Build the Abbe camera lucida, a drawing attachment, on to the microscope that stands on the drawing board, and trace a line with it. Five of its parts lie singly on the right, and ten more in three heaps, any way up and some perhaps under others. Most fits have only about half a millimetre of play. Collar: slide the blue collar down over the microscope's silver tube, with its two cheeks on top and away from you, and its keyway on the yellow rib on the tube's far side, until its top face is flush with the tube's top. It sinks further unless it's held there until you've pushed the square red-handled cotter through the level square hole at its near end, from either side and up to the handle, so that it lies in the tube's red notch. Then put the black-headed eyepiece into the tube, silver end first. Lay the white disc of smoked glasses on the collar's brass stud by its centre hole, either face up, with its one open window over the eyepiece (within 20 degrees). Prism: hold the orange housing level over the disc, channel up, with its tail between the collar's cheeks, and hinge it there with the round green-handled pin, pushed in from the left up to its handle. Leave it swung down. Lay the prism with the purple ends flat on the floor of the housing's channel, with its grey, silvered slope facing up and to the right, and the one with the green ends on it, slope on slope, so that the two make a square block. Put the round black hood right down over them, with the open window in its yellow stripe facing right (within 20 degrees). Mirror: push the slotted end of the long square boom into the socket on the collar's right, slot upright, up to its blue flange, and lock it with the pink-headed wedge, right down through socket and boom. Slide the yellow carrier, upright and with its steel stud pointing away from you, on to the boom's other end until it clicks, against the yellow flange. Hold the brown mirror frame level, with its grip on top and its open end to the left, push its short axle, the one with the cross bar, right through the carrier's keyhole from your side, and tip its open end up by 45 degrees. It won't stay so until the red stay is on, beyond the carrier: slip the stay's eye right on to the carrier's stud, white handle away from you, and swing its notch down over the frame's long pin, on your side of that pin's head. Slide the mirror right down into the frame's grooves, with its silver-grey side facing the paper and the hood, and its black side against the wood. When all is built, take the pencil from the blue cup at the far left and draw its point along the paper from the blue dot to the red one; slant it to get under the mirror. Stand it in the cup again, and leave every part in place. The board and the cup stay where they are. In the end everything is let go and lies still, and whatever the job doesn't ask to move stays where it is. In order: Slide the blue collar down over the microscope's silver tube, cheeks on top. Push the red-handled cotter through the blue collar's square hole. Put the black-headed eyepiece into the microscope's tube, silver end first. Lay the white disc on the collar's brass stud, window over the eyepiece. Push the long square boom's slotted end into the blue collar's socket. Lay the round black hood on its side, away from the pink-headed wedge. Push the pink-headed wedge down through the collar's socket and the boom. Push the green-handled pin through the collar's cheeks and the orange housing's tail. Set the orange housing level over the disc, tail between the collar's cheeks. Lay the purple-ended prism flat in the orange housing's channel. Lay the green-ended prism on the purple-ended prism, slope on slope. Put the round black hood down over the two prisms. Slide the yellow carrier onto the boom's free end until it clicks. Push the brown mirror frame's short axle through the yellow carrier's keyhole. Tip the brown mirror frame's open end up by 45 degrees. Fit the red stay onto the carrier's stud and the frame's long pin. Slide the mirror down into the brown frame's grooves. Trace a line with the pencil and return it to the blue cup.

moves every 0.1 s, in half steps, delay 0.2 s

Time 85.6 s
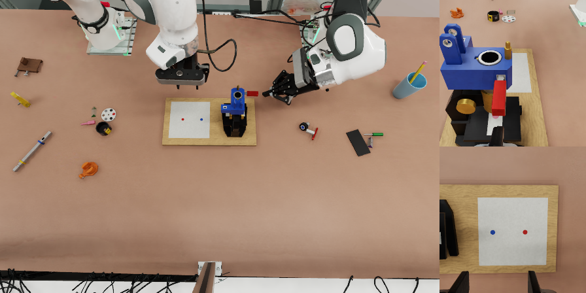C570 R474663361496600498400496501058e392561440 L541679366421561502502500600000e588565460

R421504518505500492500
R411506518505500492500
R430502516504500493500
R427504517504500493500
R424506517503498492500
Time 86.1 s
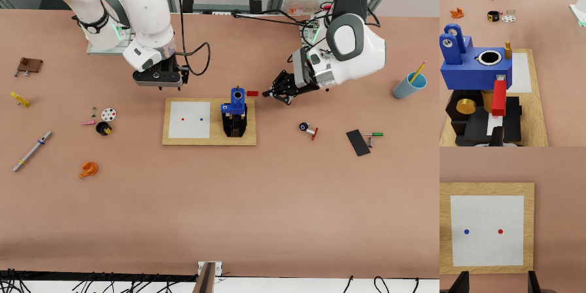C570 R459665362496600499400496501058e384558445 L541679366421561502502500600000e588565460

R415510516503498492500
R432506513503500492500
R428506515503500492500
R425508515503500492500
R416512514503500492500
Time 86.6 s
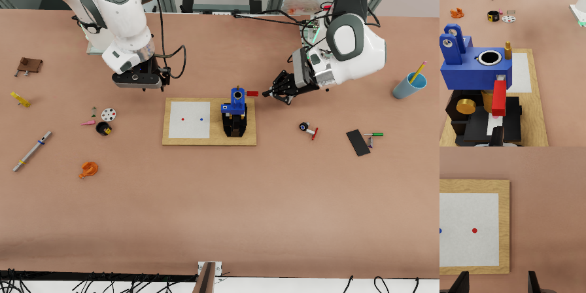C570 R445669363496600499400496501058e378556450 L541679366421561502502500600000e588565460

R433508511503500492500
R430508512503500492500
R427510512502500494500
R417514513502500494500
R434508509500500493500
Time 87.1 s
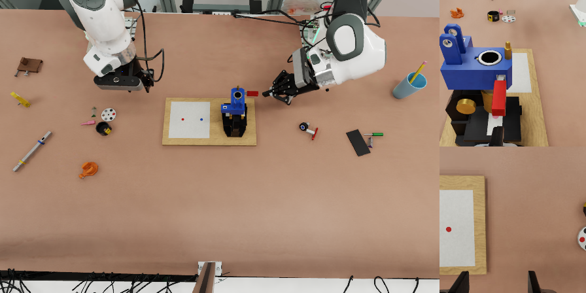C570 R432673364496600500400496501058e373554454 L541679366421561502502500600000e588565460

R430510509500498493500
R425512508499498494500
R415518509
R431512507
R426514507
